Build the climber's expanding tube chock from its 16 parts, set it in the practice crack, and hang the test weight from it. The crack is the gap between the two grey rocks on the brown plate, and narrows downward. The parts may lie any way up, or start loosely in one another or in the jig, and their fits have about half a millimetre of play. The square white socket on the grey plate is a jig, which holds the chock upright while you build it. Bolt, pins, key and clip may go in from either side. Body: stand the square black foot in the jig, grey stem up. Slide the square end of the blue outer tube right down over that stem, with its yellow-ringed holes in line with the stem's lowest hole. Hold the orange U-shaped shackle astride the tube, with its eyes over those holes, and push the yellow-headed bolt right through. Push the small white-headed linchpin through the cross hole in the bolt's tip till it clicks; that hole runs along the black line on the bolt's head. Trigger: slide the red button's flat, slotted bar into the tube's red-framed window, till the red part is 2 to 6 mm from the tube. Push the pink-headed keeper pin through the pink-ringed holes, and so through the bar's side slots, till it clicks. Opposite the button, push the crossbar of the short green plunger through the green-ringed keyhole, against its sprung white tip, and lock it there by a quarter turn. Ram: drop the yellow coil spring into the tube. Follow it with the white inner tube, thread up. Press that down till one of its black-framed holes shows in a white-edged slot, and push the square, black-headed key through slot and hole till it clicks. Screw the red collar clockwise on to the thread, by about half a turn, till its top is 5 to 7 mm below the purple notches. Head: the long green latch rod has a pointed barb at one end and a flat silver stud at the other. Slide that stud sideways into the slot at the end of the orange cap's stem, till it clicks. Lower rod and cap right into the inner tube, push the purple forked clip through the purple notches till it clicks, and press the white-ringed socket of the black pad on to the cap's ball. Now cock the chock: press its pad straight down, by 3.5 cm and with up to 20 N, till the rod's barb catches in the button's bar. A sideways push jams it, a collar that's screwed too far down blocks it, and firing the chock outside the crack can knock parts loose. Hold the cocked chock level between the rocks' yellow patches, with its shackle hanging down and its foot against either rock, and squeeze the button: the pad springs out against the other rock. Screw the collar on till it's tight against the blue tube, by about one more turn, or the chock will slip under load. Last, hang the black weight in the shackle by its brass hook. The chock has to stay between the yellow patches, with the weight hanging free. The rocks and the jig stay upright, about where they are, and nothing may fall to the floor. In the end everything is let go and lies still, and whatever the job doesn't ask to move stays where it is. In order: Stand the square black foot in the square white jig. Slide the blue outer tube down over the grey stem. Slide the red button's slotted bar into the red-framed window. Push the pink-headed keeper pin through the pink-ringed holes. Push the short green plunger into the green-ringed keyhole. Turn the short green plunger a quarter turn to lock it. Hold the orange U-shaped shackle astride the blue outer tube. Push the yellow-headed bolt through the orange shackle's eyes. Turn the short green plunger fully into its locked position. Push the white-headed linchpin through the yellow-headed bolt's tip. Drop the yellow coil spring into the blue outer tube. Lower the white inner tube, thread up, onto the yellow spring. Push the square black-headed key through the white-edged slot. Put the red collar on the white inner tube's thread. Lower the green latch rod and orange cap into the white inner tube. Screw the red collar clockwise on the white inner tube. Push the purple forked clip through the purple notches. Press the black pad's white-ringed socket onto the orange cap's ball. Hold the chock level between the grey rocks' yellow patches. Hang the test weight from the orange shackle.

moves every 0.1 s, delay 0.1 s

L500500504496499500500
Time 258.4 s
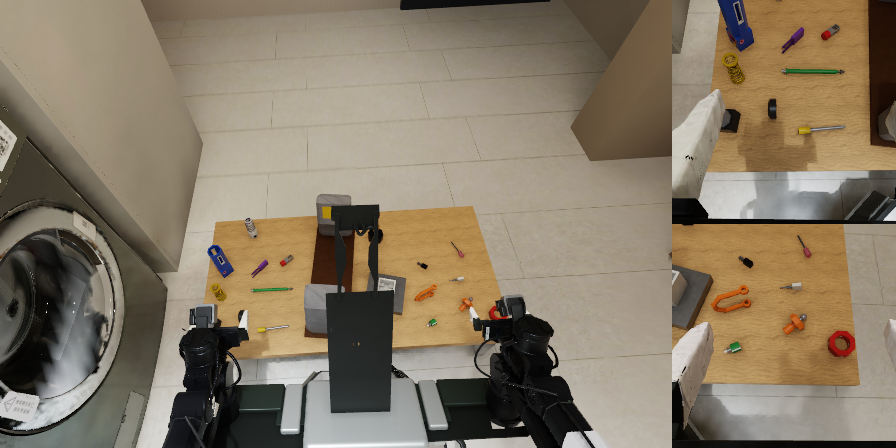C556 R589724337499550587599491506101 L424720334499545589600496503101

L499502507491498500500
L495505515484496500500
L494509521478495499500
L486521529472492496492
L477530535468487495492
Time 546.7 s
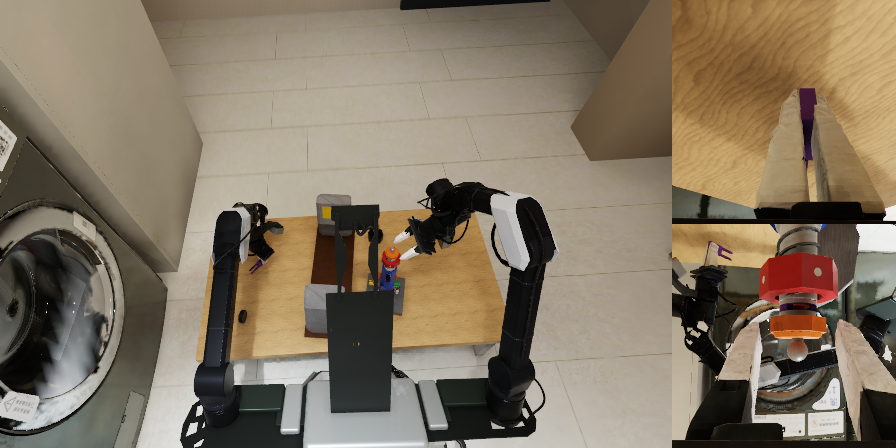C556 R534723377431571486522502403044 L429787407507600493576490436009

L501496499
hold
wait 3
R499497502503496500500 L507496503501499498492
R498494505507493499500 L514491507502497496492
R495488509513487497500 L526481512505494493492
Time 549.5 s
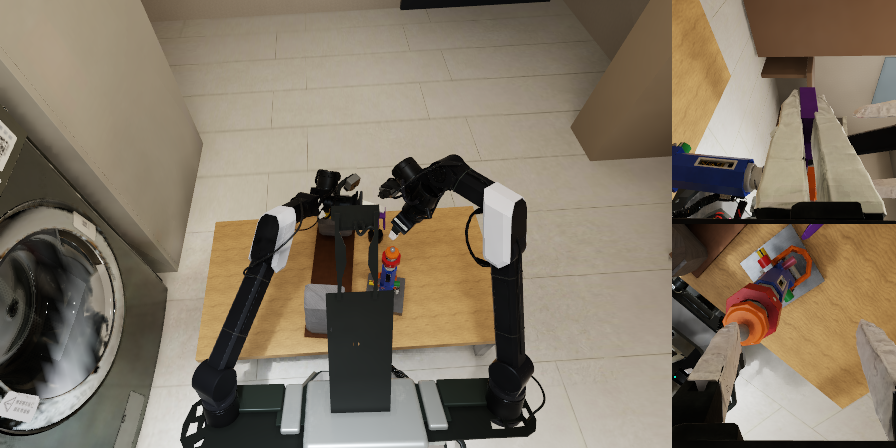C556 R535712387476596511568508572068 L529724410599511492510401493009

R498501499 L521508470494509491492
R498501498 L508501476497505496492
R498502498 L502498482
R498502499 L499495490
R498501499 L500495496
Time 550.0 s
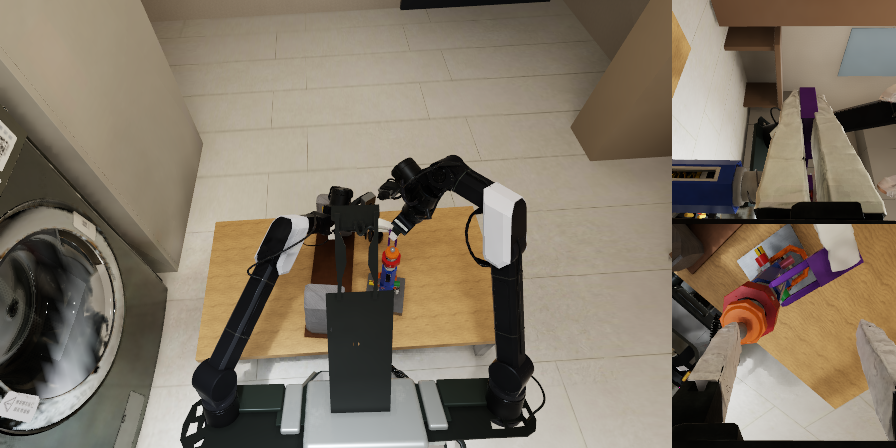C556 R535713387476596511567508574068 L536727399598499482499400501009

R498501499 L501498499
hold
hold
hold
hold
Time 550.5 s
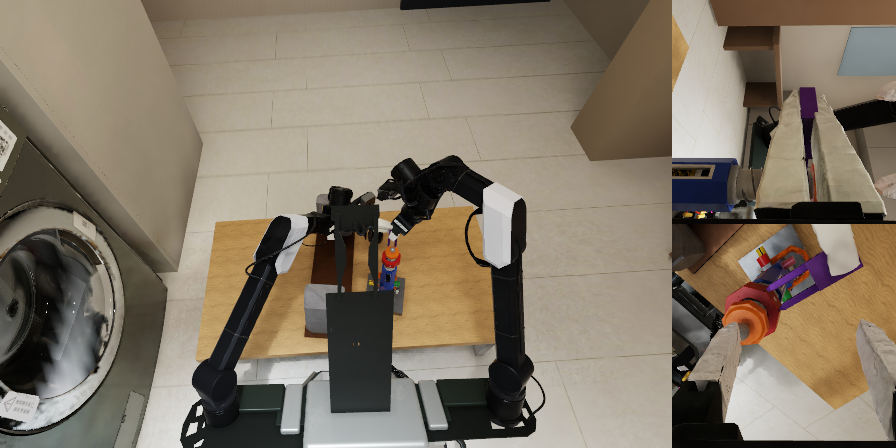C556 R535713387476596511566508574068 L536727398598499482499400501009

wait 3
L501498497500501500492
L501497495501502500492
L502496494502503499492
L501494495502502499492
L501496497
L500498499
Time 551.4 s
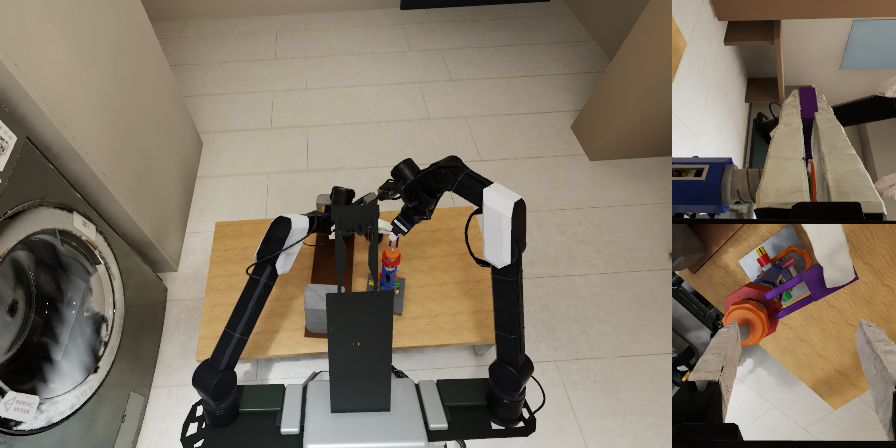C556 R535713387476596511566508575068 L537726396598499479499400499009

hold
hold
hold
L499500498
L498501495
L498501496
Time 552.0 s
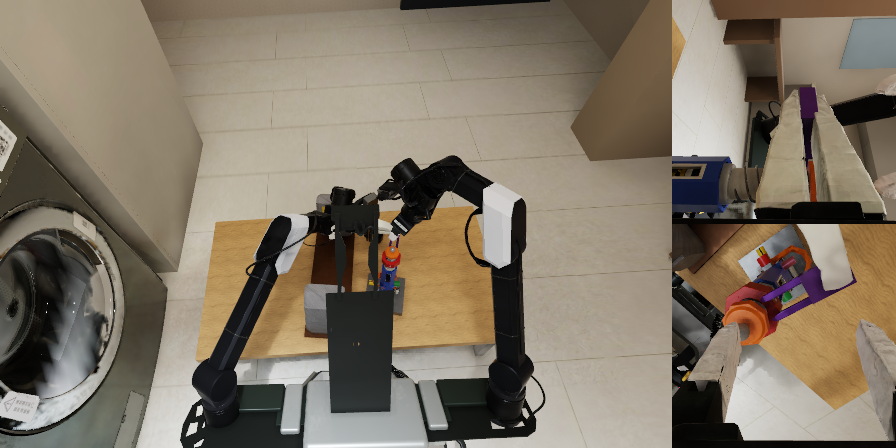C556 R535713387476596511566508575068 L537726395598499479499400499009

L499500498
hold
hold
L499499498
L499499496
L499499495
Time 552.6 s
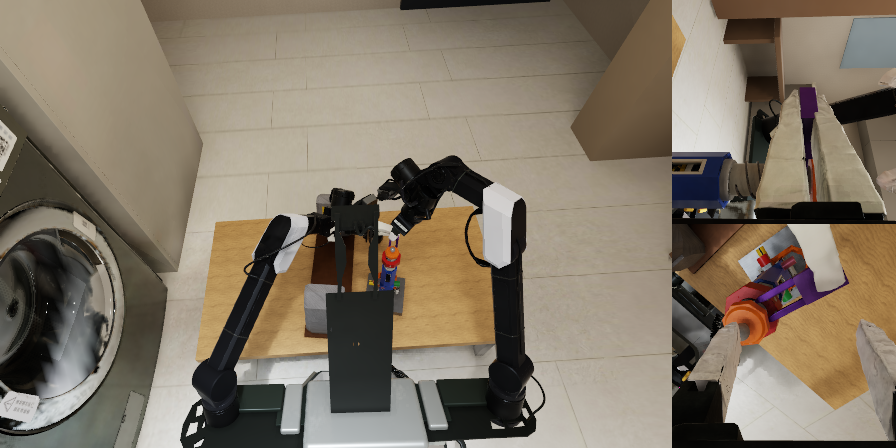C556 R535713387476596511566508575068 L537726394598499479499400499009

L499500494
L499500494
L499500494
L499500494
L499500495
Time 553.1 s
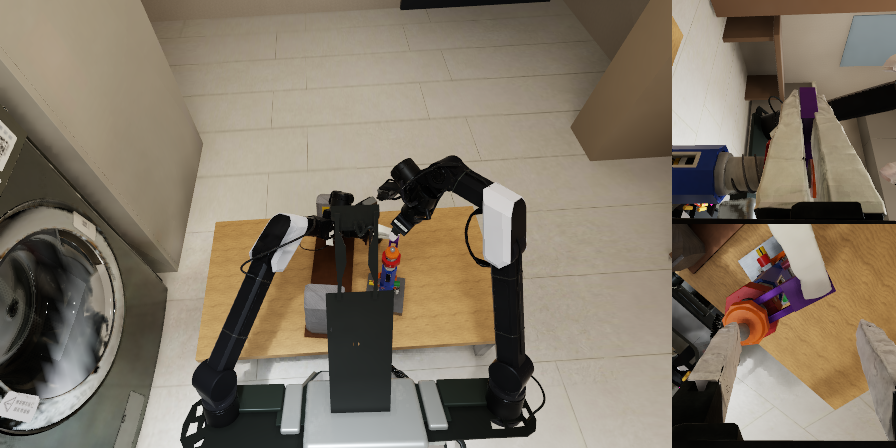C556 R535713387476596511566508575068 L536726392598499479498400498009

L499501496
L500501498
hold
hold
hold
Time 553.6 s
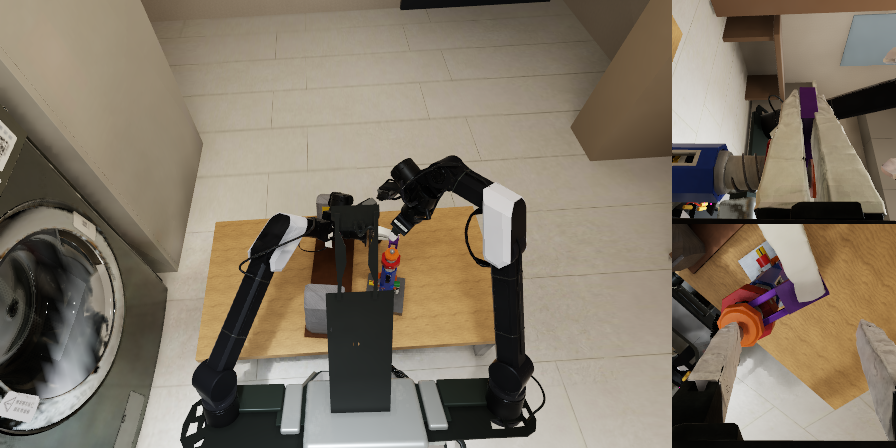C556 R535713387476596511566508575068 L536725391598499479498400498009

R500500498502496499500
R499500495503491498500
R499500489504484496500
R499499486506478496500
R498500481507472495500
R499501478508469494500
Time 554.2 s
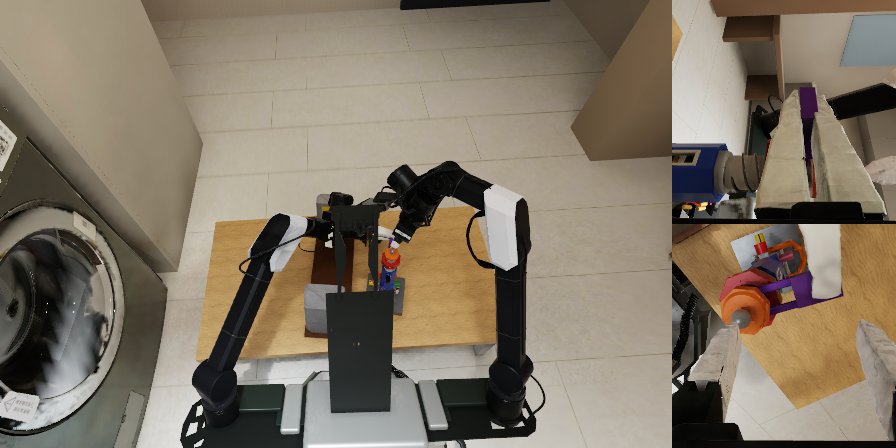C556 R534714383479597512543498590068 L536725391598499479498400499009

R500502476508468493500
R502503476508468493500
R503503476508467493500
R505503476509467493500
R506504476509468492500
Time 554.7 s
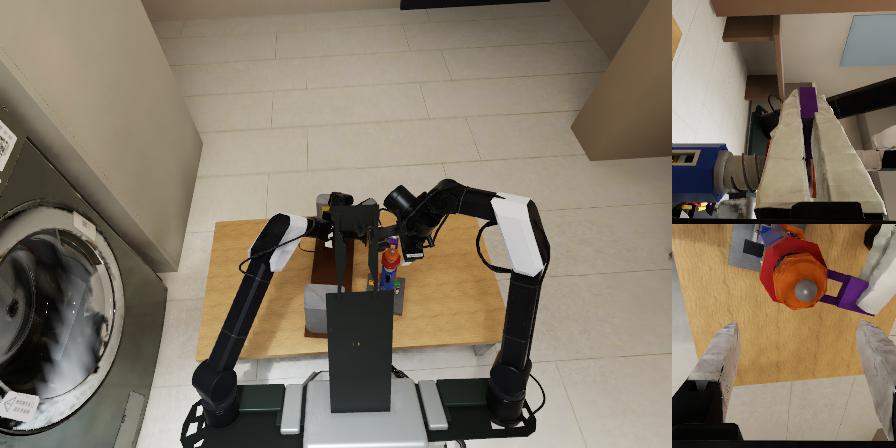C556 R534715372483597516482481596068 L536725391598499479498400499009

R508504475508468492500
R507507475507467491495
R507509476508468491495
R506513475507468490495
R506516474507468488500
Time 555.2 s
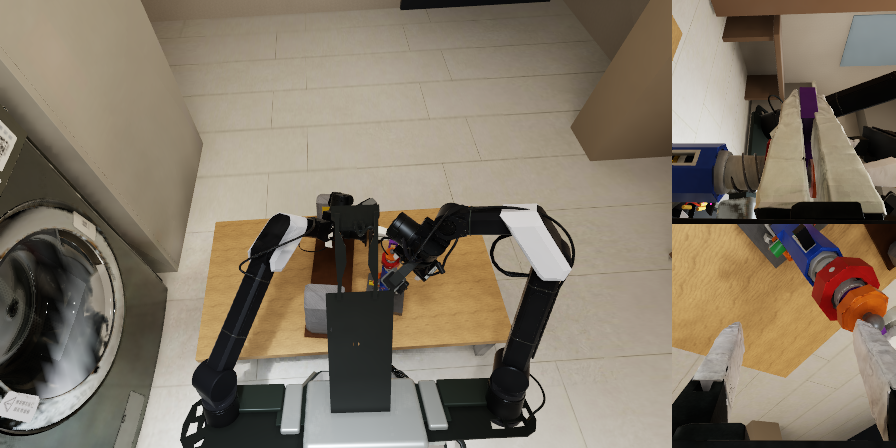C556 R538719360487597523428475565064 L536725391598499479498400499009

R506517475507468487500
R506517475507468487500
R492524486508476484500
R478532497509484482500
R473520520511494485500
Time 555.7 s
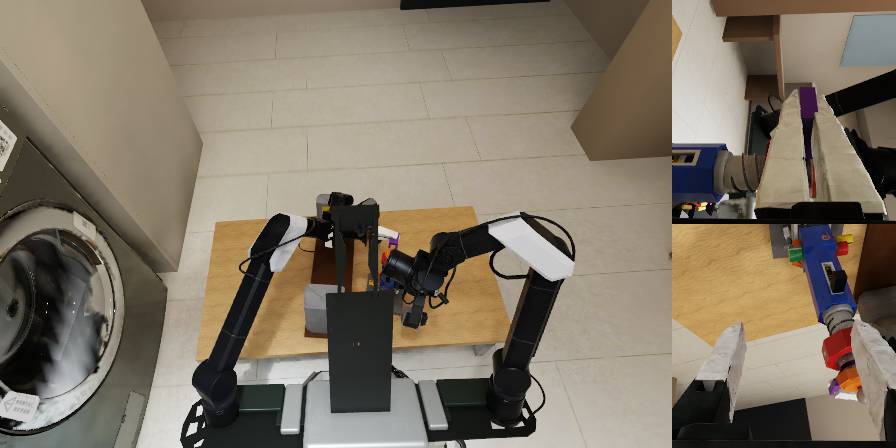C556 R538728352498594533402491519062 L536725391598499479498400499009

R479500540513502491500
R486485546512507497500
R492486540510506497500
R496491528507503497500
R498494519504503498500
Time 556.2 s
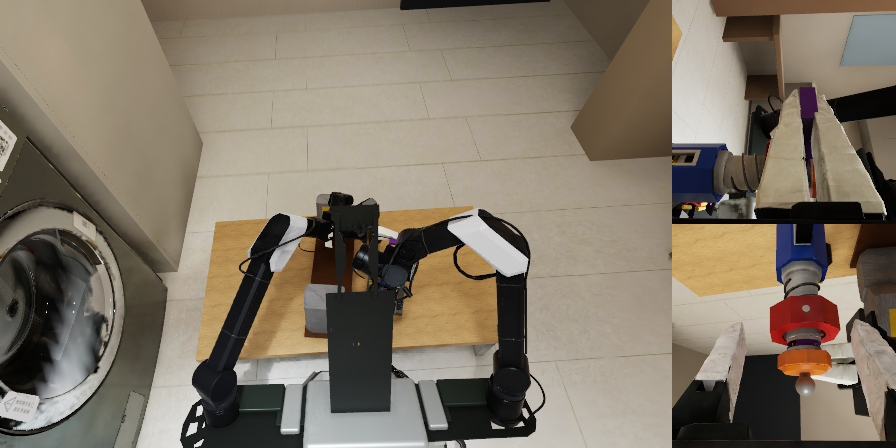C556 R530727367510586551402501518062 L536725391598499479498400499009

R500496510
R500499505
R501501502
R501501502
R502500502
R502500502
R501500502
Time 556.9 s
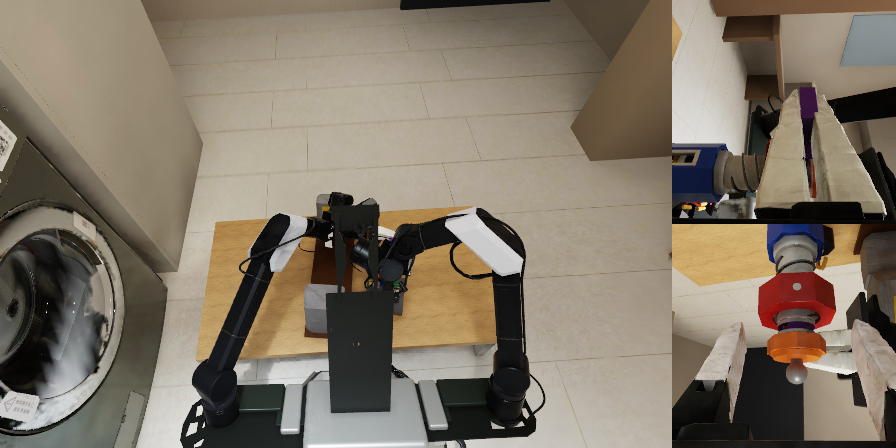C556 R529725371512584553402502520062 L536725391598499479498400499009

hold
hold
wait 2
R501507503499499500500
R502513506499498500500
R504515507499499500500
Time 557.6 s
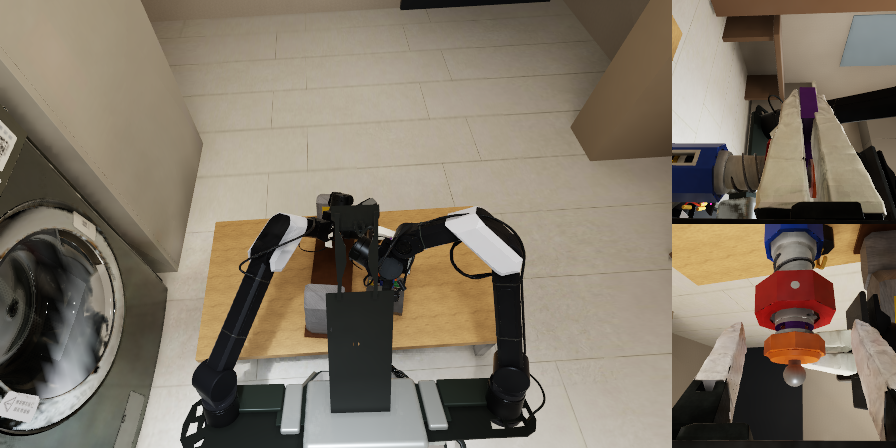C556 R529727372512584553402502519062 L536725391598499479498400499009

R504514506
R503510505
R503509504
R502505502
R502502501
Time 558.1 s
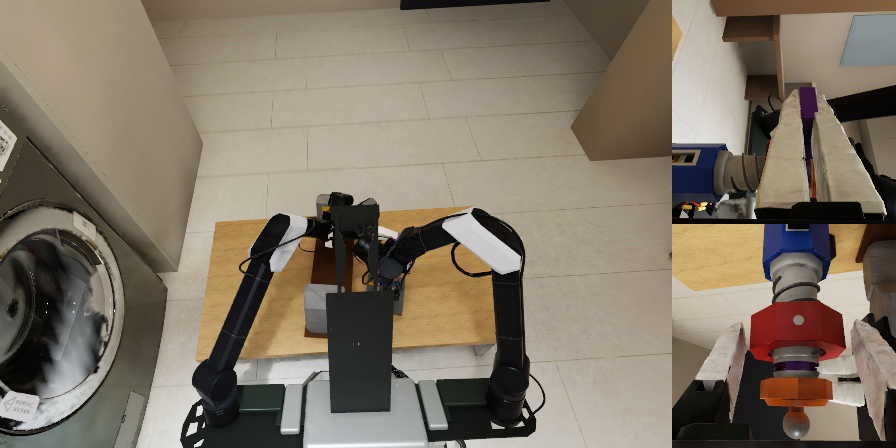C556 R530732375512585552402503519062 L536725391598499479498400499009

R500500500500499500460
R500500499500499500460
R500500499500500500460
R500500499500500500460
R500500499500499500460
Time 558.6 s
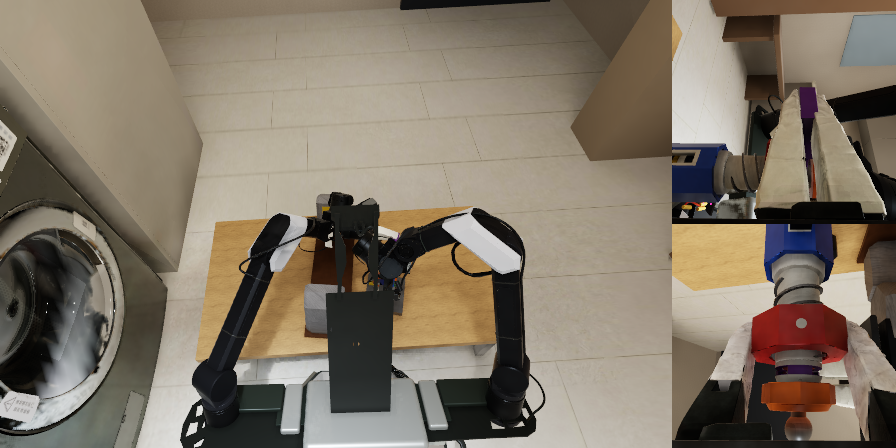C556 R530733375512584552402503518050 L536725391598499479498400499009

hold
hold
hold
hold
L499500497501500501492
L499500494
